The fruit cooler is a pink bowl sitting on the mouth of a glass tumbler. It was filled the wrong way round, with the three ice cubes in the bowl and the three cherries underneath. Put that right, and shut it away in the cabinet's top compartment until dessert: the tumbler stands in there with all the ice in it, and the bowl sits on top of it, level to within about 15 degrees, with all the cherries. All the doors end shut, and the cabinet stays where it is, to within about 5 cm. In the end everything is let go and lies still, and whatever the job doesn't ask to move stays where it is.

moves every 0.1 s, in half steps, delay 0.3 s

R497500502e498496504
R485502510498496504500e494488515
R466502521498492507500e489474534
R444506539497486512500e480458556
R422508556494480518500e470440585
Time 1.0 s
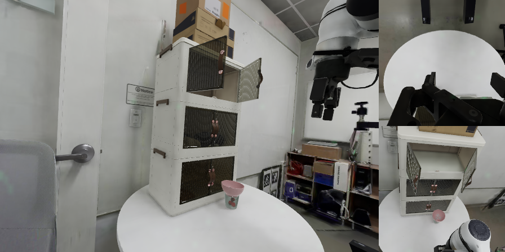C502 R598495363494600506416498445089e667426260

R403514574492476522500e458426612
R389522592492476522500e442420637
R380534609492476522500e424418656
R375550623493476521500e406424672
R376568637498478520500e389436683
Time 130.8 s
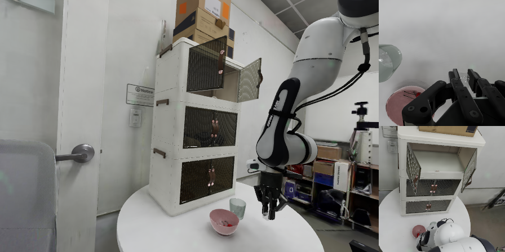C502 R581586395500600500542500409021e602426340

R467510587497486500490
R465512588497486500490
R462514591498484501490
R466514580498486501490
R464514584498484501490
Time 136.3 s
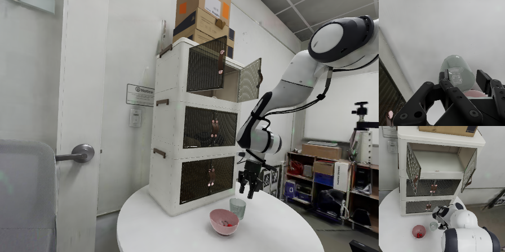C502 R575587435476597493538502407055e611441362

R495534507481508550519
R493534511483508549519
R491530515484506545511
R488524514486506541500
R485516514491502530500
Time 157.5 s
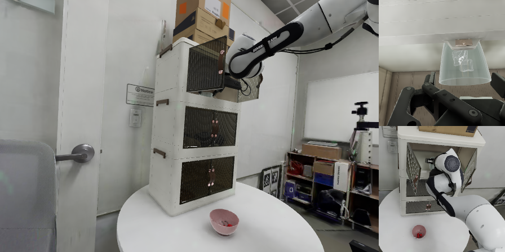C502 R522460472457561567414497449089e623420342

R560494395502504493500
R562498391503506495500
R567498391505506496481
R575496391505506496481
R581496393508506497484
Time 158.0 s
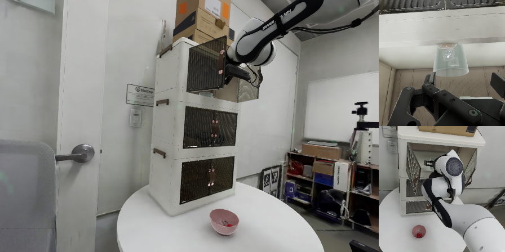C502 R527453457457562566415497448089e625412325

R570496420508506497495
R574494422509504498500
R575494421510504503500
R582494416511502504500
R570496430510504503500
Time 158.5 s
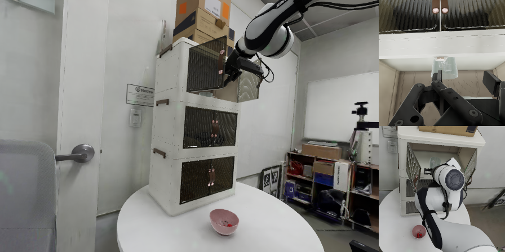C502 R534452441458561567415498448070e626409304

R573494425510502503465
R575492421508502504465
R583492415509500505469
R570494430508502504478
R572494426509502505488
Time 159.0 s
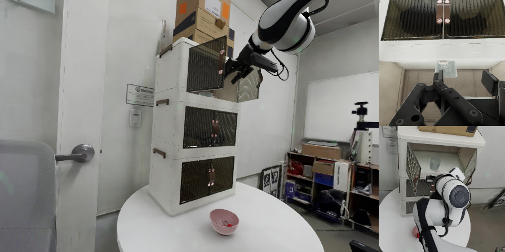C502 R543450430457558569415499447061e631409290

R574494422509500505500
R576496418511500507500
R567496430508500507500
R562498434508500507500
R556498441507500505500
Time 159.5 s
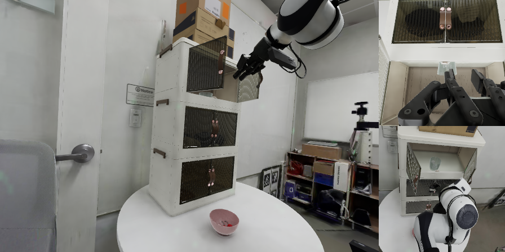C502 R552449419455554571416500446034e639412277

R551500448505500506500
R545500454505500506500
R539502459504500505500
R534502466
R529504469
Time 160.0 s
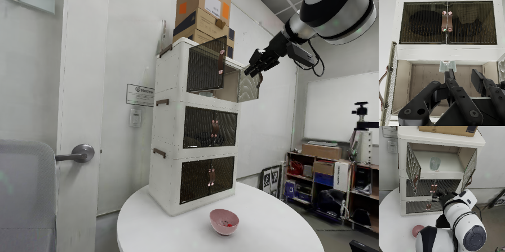C502 R560447410453550573416501446034e647417266

R528504471501500504500
R526506472
R526506472499498506500
R524506476
R520506480
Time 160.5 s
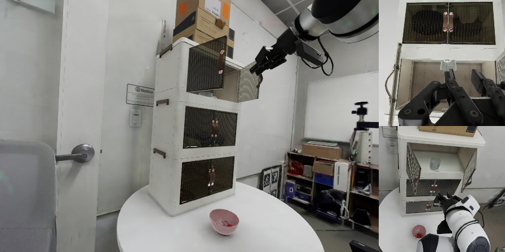C502 R564446406453548574416502446034e650420261

R518506484
R515508486
R513508487
R511508489
R510506490
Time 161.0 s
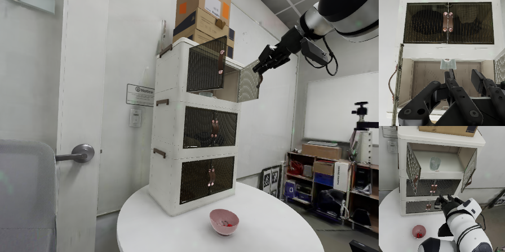C502 R565446404452547574416501445034e652422259

R507504489
R503502495
R502502496
hold
hold
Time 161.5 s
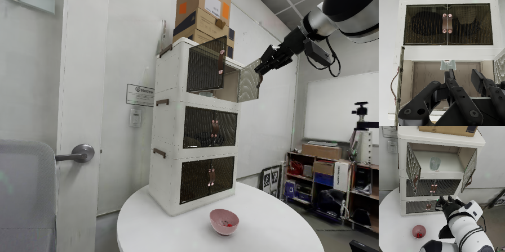C502 R567447403451547574416500445034e654423258

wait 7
R497502505e492496503
R496510511499500496500e487492510
R492522519498498491500e480482520
R488538530496494485500e470472533
R484552541493490478500e459464548
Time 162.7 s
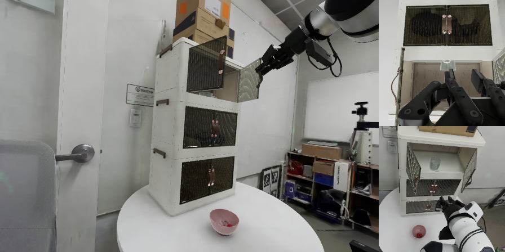C502 R567447402451547573416499445034e655423258

R478566553490488475500e448454563
R474576564488484471500e438448579
R470592572485482468500e430444598
R469606577483478468500e425444615
R466620580481474469500e421448630
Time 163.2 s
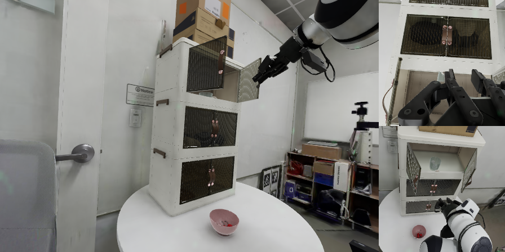C502 R566457406452555568420505440034e651419263

R464634581479468470500e421454646
R463646580476464473500e424462659
R464656577474460477500e426472672
R463664572474458480500e432486683
R463672567473456485500e438500690
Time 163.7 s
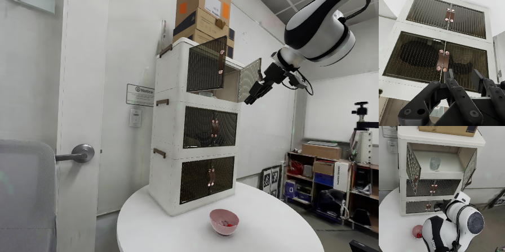C502 R562479416455572553433512427034e640411281

R463678560474454493500e446516694
R462680552474454500500e453532697
R465682546474454505500e463548696
R464680538476456511500e472562692
R463674531479458519500e486576686
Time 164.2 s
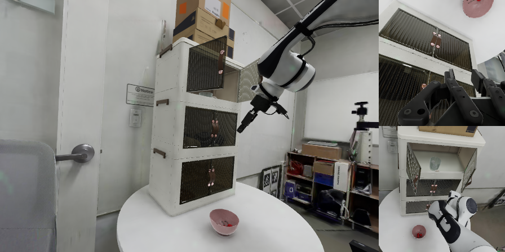C502 R557511423453584526457504410034e630409311

R463666524481462525500e497588678
R461660518483464531500e504600667
R461650512486468534500e511608654
R462640510488472537500e518614640
R462628507491478537500e525616626
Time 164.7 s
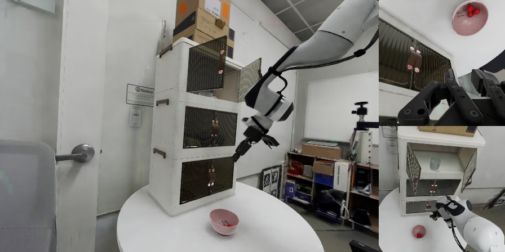C502 R554544425444583498485488402034e626419341

R464616506494482538500e528616610
R465602504496486536500e528612595
R468590505499490534500e529606579
R471576505500494533500e529598566
R474562505501496530500e526586553
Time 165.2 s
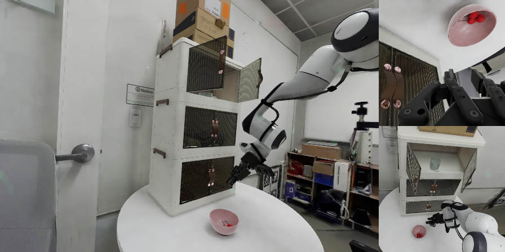C502 R549570422430569482506480402034e628437364

R479550506501498524500e523574543
R483536508500500520500e519558531
R485522510501500514500e516542520
R487508510500500510500e510526513
R490500510
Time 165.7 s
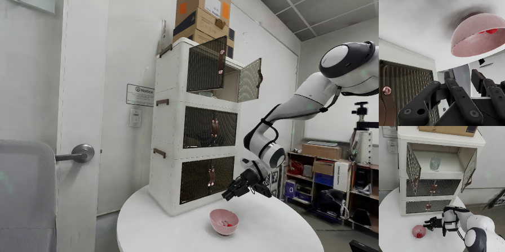C502 R546584420420556477514481403034e632452375

R495496509
R496496508
R498498504
hold
hold
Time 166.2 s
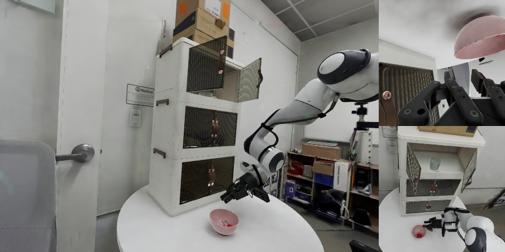C502 R544586421418552477516482403034e633457377

hold
hold
hold
hold
hold
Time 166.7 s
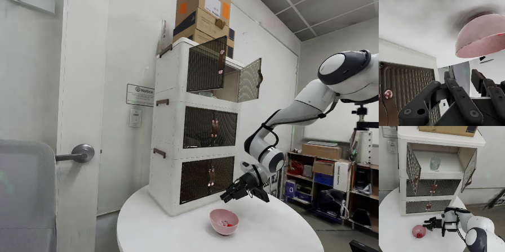C502 R544586422417551478515482403034e633457377

R499504498
R496510498
R492524496
R488536494
R482550494
R478558494
R475558497
R474556500503502495500
R477550503505502493500
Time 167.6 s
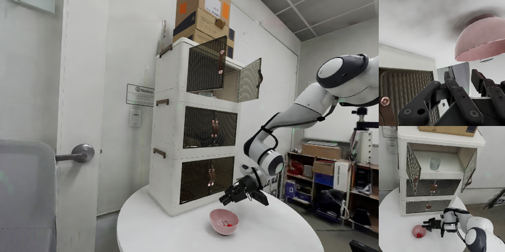C502 R543590420416550477516481403034e633460379

R478542504505502493500
R485532507505502493500
R488526507503502495500
R493518508503502495500
R496516508503502495500
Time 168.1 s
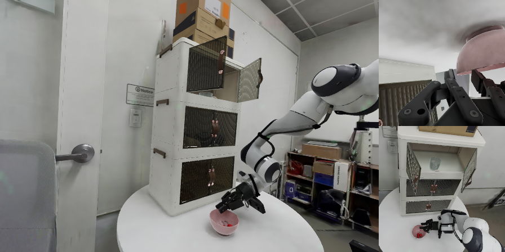C502 R539597419416549476517481403034e632467381

R498514507505502493500
R498512504505502493500
R498512504505502493465
R498512504503502495465
R498510501503502495469
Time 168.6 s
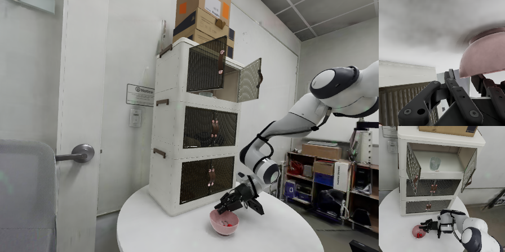C502 R538598419416549476516481403034e631469381

R500508500502502496479
R500504500500500497489
R503502498500500497493
R503502498500500497493
R503502498500500497493
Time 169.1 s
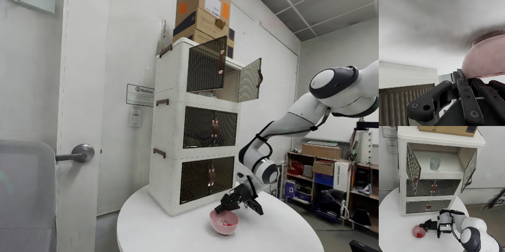C502 R537599420417551478515482403007e630469381

R503502498
R503502498
R503502498
R503502498
R505498496
R505494496
R506478495
R509462493
R513436485498502501493
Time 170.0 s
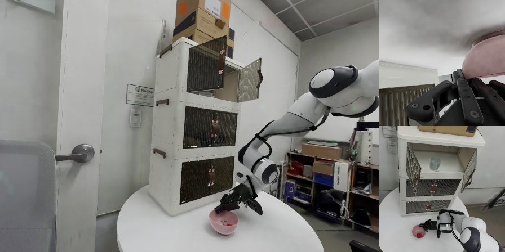C502 R537599420417552478515483403007e629468381

R517410479497506502493
R524392469497516502493
R531382458498524504493
R539384446498532504493
R546388439500538503493
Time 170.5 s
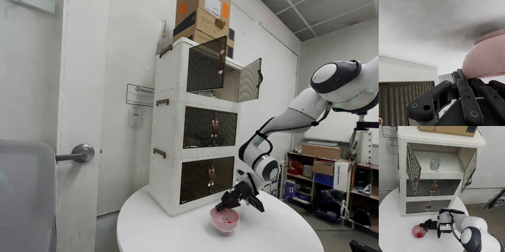C502 R538595419418553481512483402007e630463379

R548394435500540503493
R548394435501540504493
R546394439501542504493
R545394444502542503493
R540400454502540503493
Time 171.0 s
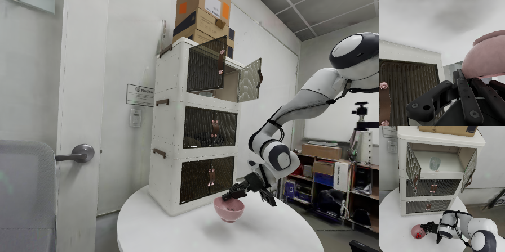C502 R543580412415553501488482402007e637446371

R535404460505536503493e468388381
R525416473507526505493e457406389
R515424483508518507493
R503436498509510508493
R498448507507506509493
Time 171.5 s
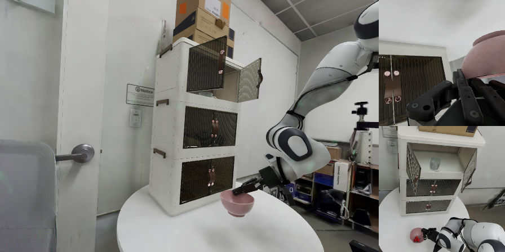C502 R551568401420555522462480410007e639430358

R491458512504504512493
R488466514503504513493
R485470514503504513493
R485470514503504513493
R489474511503502510493
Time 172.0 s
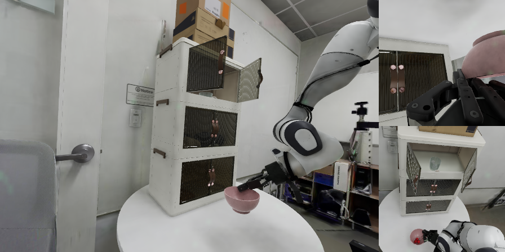C502 R554563399422556528457484411007e634422348

R493480508501502507493
R495486504
R498494501
hold
hold
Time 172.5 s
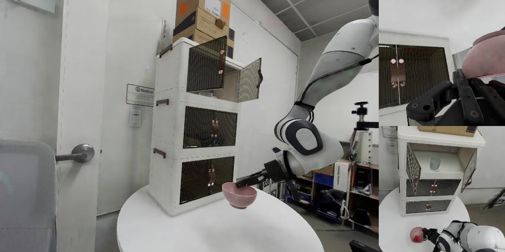C502 R552560400420552530456482412007e634422347

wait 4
R500500500e501502502
R501498502500498500493e498498497
R505492506500496497493e494494489
R510484513500494497493e488488479
R514474522501492494493e483480465
R518462529501492492493e476474453
R517448535503492490493e472468438
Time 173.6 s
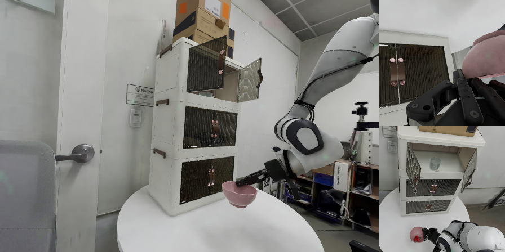C502 R552559400419552529457482412007e634421346

R516434536501492489493e471464427
R517422538503492488493e472462415
R516408540502492486493e475462406
R518394542503494485493e481464398
R516378543505496486493e492466392
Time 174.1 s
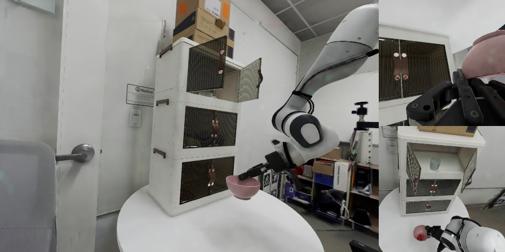C502 R556553405420555524461483409007e631417339

R514362540505498486493e503468386
R516350536506502488493e514472382
R516342533507504487493e526478381
R518332529507508489493e537482382
R520326522508510491493e550490385
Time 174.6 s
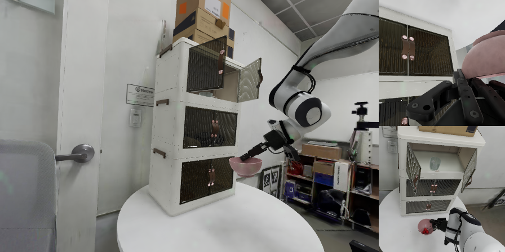C502 R559533412424562520464487408007e629411322

R521320517508512494493e561496389
R524318512508516497493e571502396
R528320506508518501493e582510403
R531324501508520504493e589516413
R536330500508520507493e595522423
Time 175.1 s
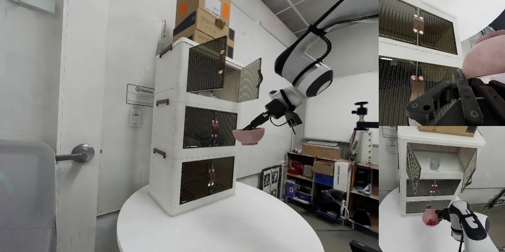C502 R562503416429566524461491408007e636408301

R539340498507520509493e598526436
R542350498505520513493e600532450
R543362497505520516493e600534460
R543374500504520518493e597536472
R541388501502520519493e592538481
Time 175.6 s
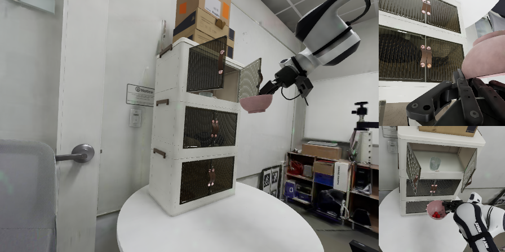C502 R568472414430564533452493413007e652411284

R540402502501518517493e585536489
R535414506501516517493e577534498
R531428507502514516493e566530504
R524440512501510514493e556526510
R518454514501508512493e543518512
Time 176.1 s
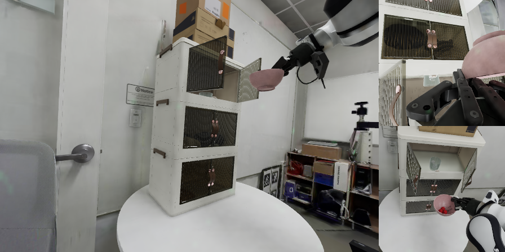C502 R577451411429558541443487419007e668418277

R510468515502506509493e530510515
R504478518504504505493e517504515
R499484518505504503493
R498488520
R498490520
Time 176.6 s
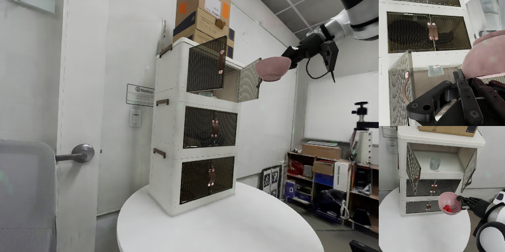C502 R582443409427553544440481422007e677423275

R498490520
R498492517
R498496514
R497498510
R499500508
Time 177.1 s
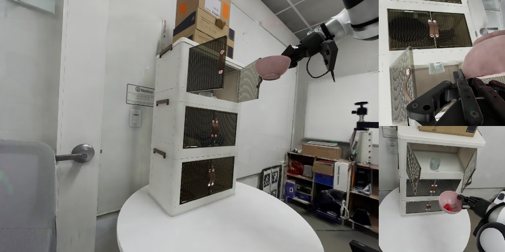C502 R582442410427552545439482423007e678423276

R499500506
R501498504
hold
R501496502
hold
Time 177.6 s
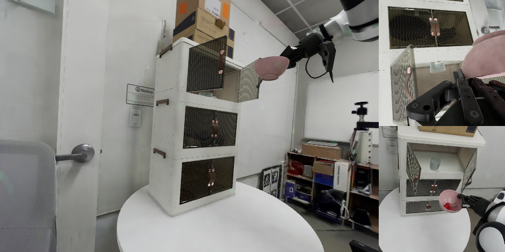C502 R581442411427551546439482423007e678423277

hold
hold
hold
hold
R491502507499502498493
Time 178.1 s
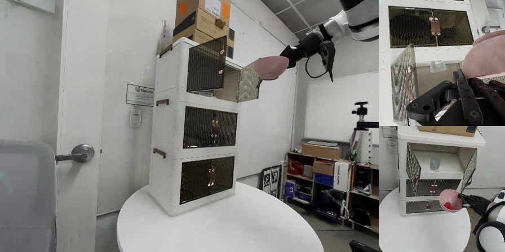C502 R582441412427551546439482423007e678423278

R481502515499506498493
R460502536499514498493
R441500554500522500493
R443502550500520500493
R436504558500522500493
R434502565498526501493
R430498570498530501493
R448500556498524501493
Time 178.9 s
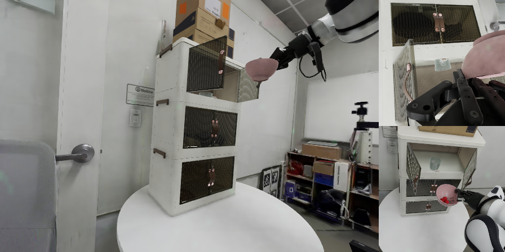C502 R575442418432552552432483428007e671418282

R450502562498524501493
R450502569500526500493
R445500576500530500493
R457500562500524500493
R452502565500524500493
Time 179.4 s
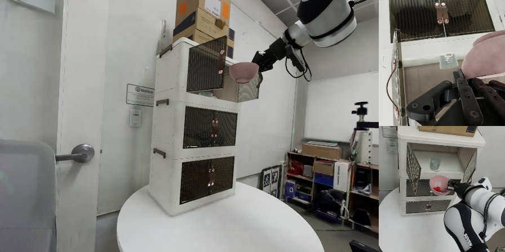C502 R563442427439552560423482438007e658412289

R451500571501524502493
R446498577501528502493
R440498585501524502493
R438500589500520503493
R445498589501516504493
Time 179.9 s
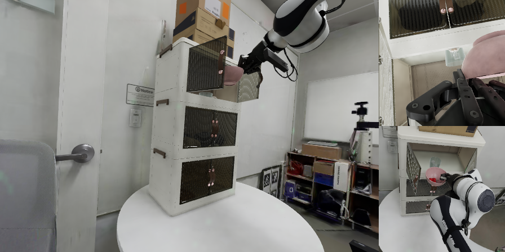C502 R552442436449552568415483450007e643408296

R450496595501512504493
R451494597501508504493
R460494585501506504493
R462494588
R466496593
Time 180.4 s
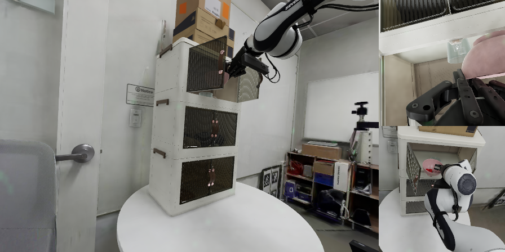C502 R541443450456553573410483459007e631408308

R471494596
R480496594
R488496573
R494496563
R498496552
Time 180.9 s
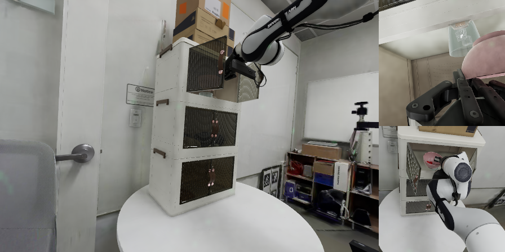C502 R535444464457551574410482460007e626411323

R499494547
R501494537
R503496533
R505496529
R505498526
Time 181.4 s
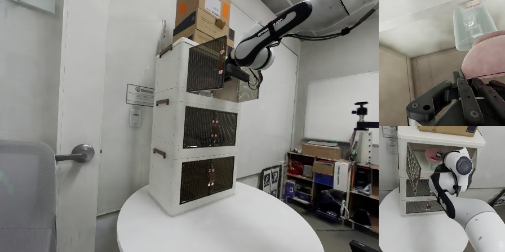C502 R533444475457551574410481461007e623415332

R505498526
R507498522
R506496521
R508496519
R508496514
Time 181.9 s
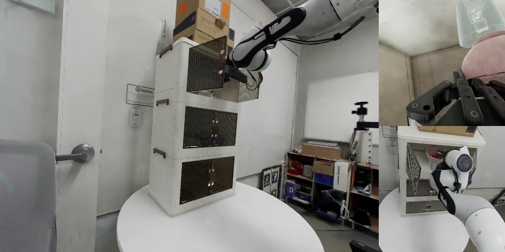C502 R532444479456551574410480461007e622417336

R509496511
R509498505
R509498505
R510498503
R510498503
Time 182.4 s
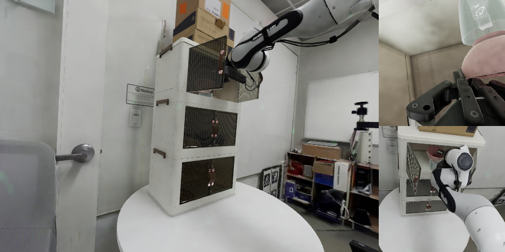C502 R531444481456551574410480461007e621418338

R510498503
R507498502
hold
hold
hold
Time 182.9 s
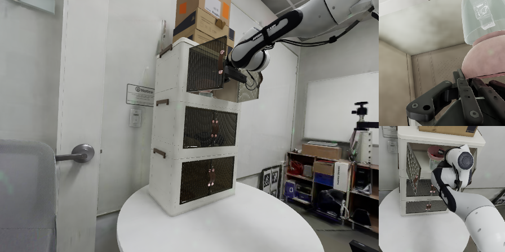C502 R532444482457551574410482461007e621418338

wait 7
R499500496
R499500496
R502502493
R504504492
R507508492
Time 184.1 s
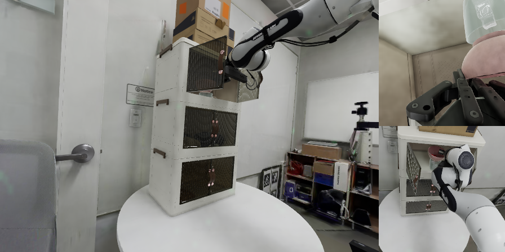C502 R533444482457552574410482461007e621418338

R508514491
R508516491
R508518491
R508514491
R508510494
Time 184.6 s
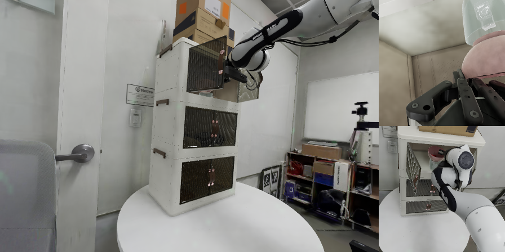C502 R532444482457552574410482461007e621418338

R508506494
R508504494
R508502494504500499519
R508502494506500501519
R508500494503500500518
